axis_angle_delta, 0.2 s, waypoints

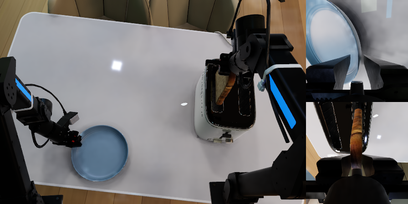R 348 -297 322, 35 -12 -93, 20 98 -6, 19. L 228 221 27, -18 -45 -87, 31 81 -49, 27. Camera -4 0 940, 39 -8 -92, -8 -99 5

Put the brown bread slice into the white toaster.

right position: 0.3 -0.2 -2.8; rotation: -0.06 -0.93 -0.35 1.1; gripper: 0.0
left position: 0.1 0.5 -0.2; rotation: 0.98 0.09 -0.20 1.6; gripper: 2.8
